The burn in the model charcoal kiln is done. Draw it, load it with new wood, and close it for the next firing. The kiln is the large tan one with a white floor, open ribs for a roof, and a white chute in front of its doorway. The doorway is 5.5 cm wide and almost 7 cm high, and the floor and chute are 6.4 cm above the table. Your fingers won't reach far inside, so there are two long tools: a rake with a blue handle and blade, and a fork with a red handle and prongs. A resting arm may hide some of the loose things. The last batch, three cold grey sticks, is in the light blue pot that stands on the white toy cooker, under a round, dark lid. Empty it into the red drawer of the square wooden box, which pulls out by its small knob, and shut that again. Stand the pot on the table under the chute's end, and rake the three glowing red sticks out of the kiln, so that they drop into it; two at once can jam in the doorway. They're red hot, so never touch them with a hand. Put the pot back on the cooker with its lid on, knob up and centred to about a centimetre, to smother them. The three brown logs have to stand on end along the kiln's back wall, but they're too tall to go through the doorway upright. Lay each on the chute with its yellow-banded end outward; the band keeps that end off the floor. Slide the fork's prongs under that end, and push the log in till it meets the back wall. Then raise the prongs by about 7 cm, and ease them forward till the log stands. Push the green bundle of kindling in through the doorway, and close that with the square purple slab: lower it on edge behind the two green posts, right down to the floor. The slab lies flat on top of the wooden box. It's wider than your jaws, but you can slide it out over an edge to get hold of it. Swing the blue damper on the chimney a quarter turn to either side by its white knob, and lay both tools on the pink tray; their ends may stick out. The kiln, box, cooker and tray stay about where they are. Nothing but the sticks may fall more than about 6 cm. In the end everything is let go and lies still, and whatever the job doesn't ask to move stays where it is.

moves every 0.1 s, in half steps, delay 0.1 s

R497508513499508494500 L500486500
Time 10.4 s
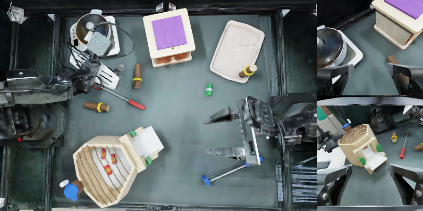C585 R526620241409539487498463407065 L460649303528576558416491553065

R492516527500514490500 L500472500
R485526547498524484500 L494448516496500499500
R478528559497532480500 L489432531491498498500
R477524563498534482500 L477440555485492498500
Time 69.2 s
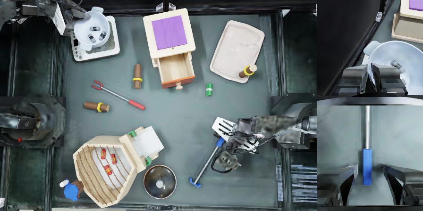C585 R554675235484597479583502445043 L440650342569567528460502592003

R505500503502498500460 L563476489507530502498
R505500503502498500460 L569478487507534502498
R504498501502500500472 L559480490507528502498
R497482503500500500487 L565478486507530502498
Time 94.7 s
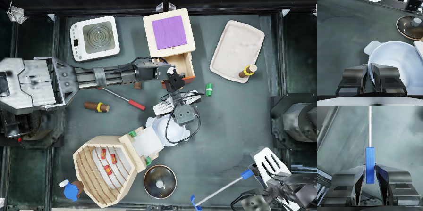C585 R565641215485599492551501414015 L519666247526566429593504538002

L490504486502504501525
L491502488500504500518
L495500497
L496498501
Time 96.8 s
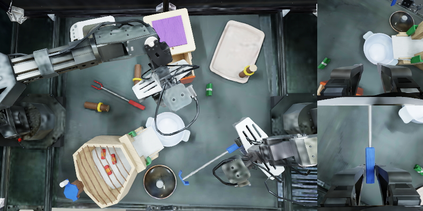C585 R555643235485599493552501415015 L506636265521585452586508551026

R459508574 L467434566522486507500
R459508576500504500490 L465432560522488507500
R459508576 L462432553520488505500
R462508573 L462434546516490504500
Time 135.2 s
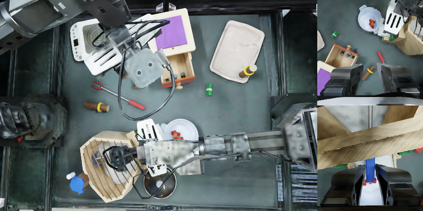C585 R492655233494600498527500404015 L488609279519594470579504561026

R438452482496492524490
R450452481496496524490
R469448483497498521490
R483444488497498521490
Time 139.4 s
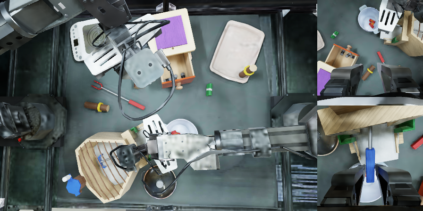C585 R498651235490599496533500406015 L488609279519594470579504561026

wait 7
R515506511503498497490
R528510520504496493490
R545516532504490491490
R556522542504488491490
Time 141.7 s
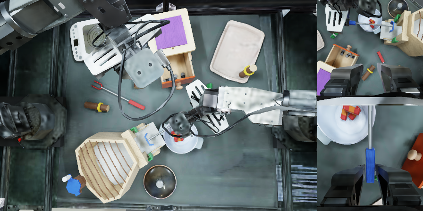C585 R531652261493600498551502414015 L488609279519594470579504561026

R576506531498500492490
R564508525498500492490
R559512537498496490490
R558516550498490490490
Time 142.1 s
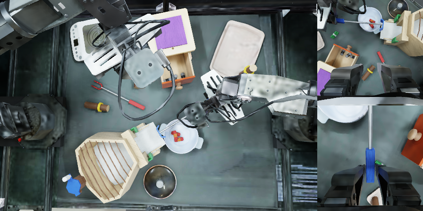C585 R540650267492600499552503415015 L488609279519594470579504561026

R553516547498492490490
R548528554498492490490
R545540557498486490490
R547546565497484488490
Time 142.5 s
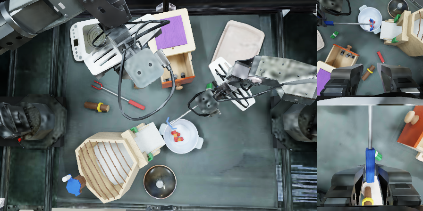C585 R546650277493600499558504419015 L488609279519594470579504561026

R539544548495490489490
R537544549495490489490
R536542555496486491490
R540542569496484491490
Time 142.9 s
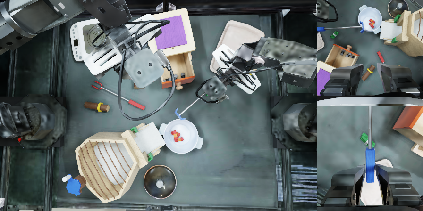C585 R551653289494600500567504426015 L488609279519594470579504561026

R531536550496490493490
R529534551496490493490
R528536557496486493490
R536538569496484493490
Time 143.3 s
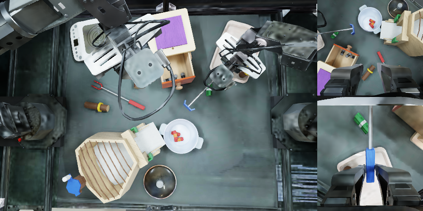C585 R556655299496600500573503432015 L488609279519594470579504561026

R531534552496490493490
R531534550496490493490
R530536556496486493490
R538538569496484493490
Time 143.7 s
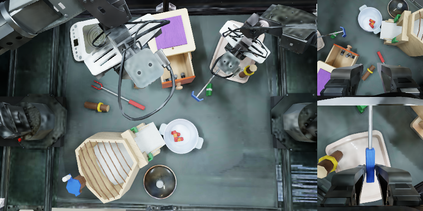C585 R559657309496600501578503437015 L488609279519594470579504561026

R533534550496490493490
R530534548495488495490
R530536554495484495490
R537540567495484495490
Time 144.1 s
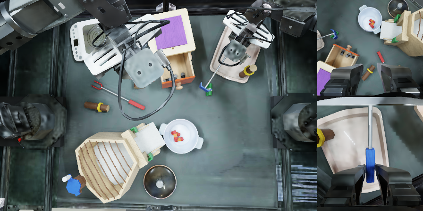C585 R564660321497600502584503447015 L488609279519594470579504561026

R532534548494490493490
R530536548494490493490
R530536554497486495490
R536538561495484495490
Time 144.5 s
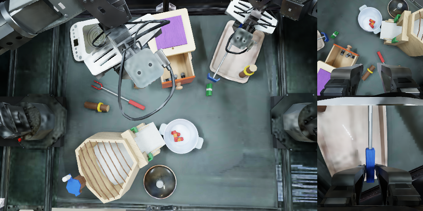C585 R568661331498600503588503453015 L488609279519594470579504561026

R531534544495490495490
R527540535495492495490
R519544526495490495490
R518546524495492495490
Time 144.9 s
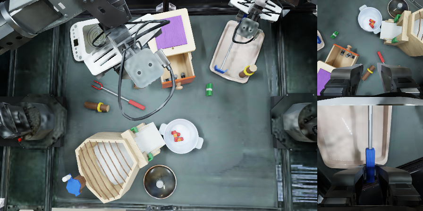C585 R572664340498600503591503459015 L488609279519594470579504561026

R518540516495496495490
R515540502493498496490
R513542493493498496490
R509544487491498496490
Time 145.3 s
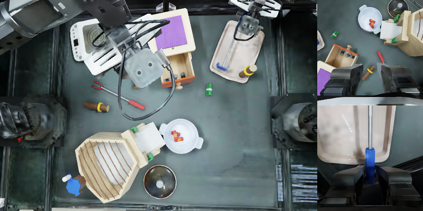C585 R573667344499600504592503461015 L488609279519594470579504561026

R511546485491500496490
R511542485491500496490
R509532487493500496490
R506524490493500498490
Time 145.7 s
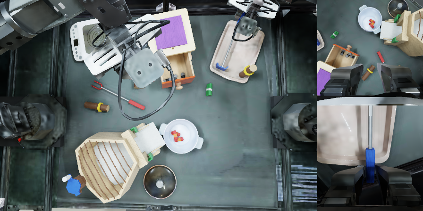C585 R573669345498600504592503462015 L488609279519594470579504561026

R506522490493500498490
R506522490493500498490
R506522490493502496490
R508522490493500496490
R508524490493500496490
R507526488493500496490
R507526488493500498490
R507526488493500498490
R507526488493502496490
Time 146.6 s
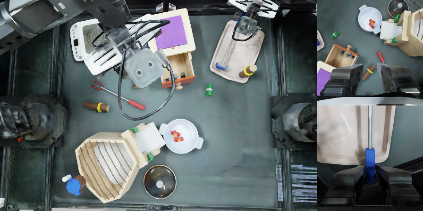C585 R573669345498600504592503462015 L488609279519594470579504561026

R509526487493500496490
R509526487493500496490
R509526487493500496490
R509526487493500496490
R509526485491500496490
R509526485491500496490
R507526488493500496490
R507526488493502496490
R507526488493500496490
R507526488493500496490
R507526488493500496490
R507526488493500496519
R507526488493500498519
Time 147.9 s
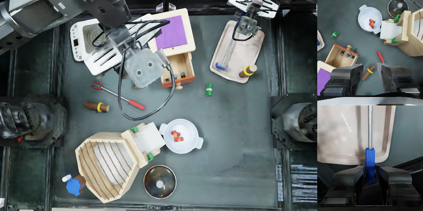C585 R573669345498600504592503462017 L488609279519594470579504561026

R507526488493500498515
R507526486493500496500
R509526485491500496500
R509526485491500496500
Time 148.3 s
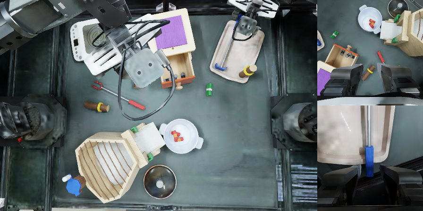C585 R573669345498600504592504462032 L488609279519594470579504561026

R507526488493502496500
R512518483490502494500
R515512478486500493500
R513486460491498490500
R510460448499494486500
R507460428506488484500
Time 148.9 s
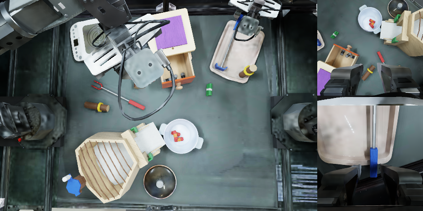C585 R575664342502600503593500462032 L488609279519594470579504561026

R504476408509482479500
R505490404511482479500
R502492407514480480468
R500494407514480482468
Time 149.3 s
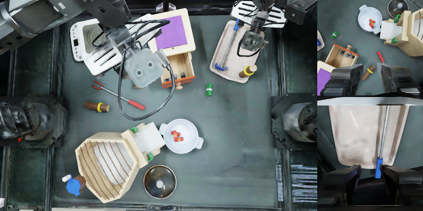C585 R574657329510598514595495470019 L488609279519594470579504561026

R498498410514480482482
R491506412515478484500
R483514414515476484500
R479518417515476486500
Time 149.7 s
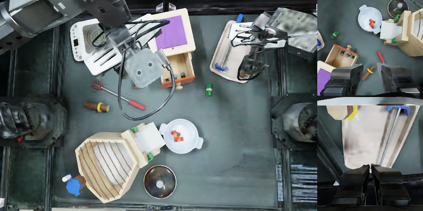C585 R571654317512596526597493479000 L488609279519594470579504561026

R474520420515476486500
R468522421516476488500
R467522424514476488500
R467524426514474490500
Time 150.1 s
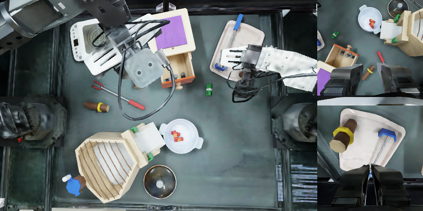C585 R564653305510592539599493490000 L488609279519594470579504561026

R466524428517472492500
R467524434517474492500
R462526437515472494500
R459532442515470494500
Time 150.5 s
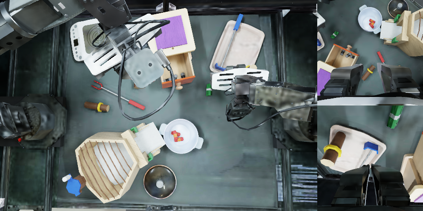C585 R554653293502587549600496504000 L488609279519594470579504561026

R465536451513472493500
R459538459513472495500
R450542465514470497500
R455542470511472495500
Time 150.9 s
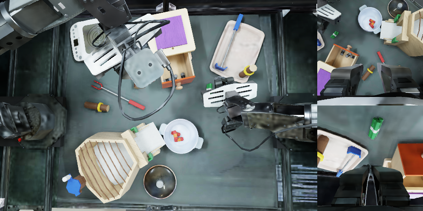C585 R545654285490583556598499519000 L488609279519594470579504561026

R446540474512472497500
R437540477511470501500
R441540479511472501500
R437542487509470502500
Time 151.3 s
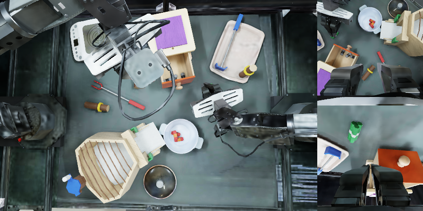C585 R534657281477578558594501535000 L488609279519594470579504561026

R433542494509468502500
R452538497506474499500
R475532525503486495500
R490528552502496493500
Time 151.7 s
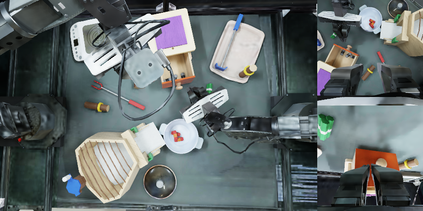C585 R522660280464575556587505550000 L488609279519594470579504561026

R495526571502500493500
R498526575502500491500
R497526573502498491500
R497528573502498491500
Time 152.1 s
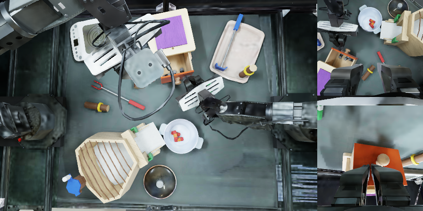C585 R519660290463574556586505550000 L488609279519594470579504561026

R502526551502500491500
R503528545500500492500
R504528540500498492500
R502528543500498492500
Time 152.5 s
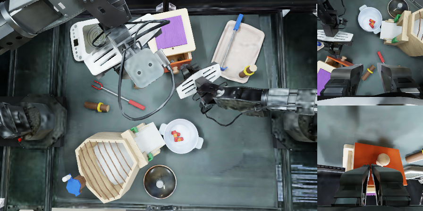C585 R518659299463574556586505550000 L488609279519594470579504561026

R508528531500500492500
R508528525500500492500
R507530521500500492500
R508530523500500490500
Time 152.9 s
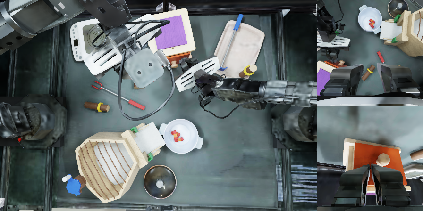C585 R517659304463574557586505550000 L488609279519594470579504561026

R507528519500500490500
R507528519498500492500
R509528518498500492500
R509530520500500492500
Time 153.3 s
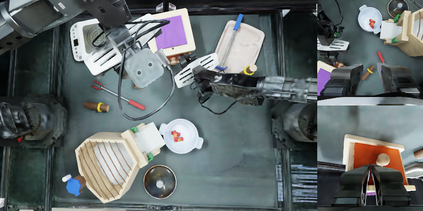C585 R516659307463574557586504550000 L488609279519594470579504561026

R508528517500500492500
R510528516500500492500
R512528514500500492500
R514528513500502492500
